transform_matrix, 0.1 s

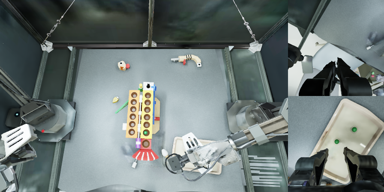R -133 -193 72, 9 -21 -97, -91 -42 0, 31. L -157 356 315, -25 -18 -95, 57 -82 0, 0. Camera -146 29 828, 32 1 -95, 1 -100 0
right matrix: 0.410 -0.907 0.094 -0.133 -0.883 -0.421 -0.209 -0.193 0.229 0.003 -0.973 0.072; gripper: 0.031
left matrix: 0.780 0.573 -0.250 -0.157 0.544 -0.820 -0.180 0.356 -0.308 0.004 -0.951 0.315; gripper: 0.000

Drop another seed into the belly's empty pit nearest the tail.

right matrix: 0.417 -0.903 0.102 -0.131 -0.876 -0.429 -0.220 -0.200 0.243 0.002 -0.970 0.052
left matrix: 0.780 0.573 -0.250 -0.157 0.544 -0.820 -0.180 0.356 -0.308 0.004 -0.951 0.316
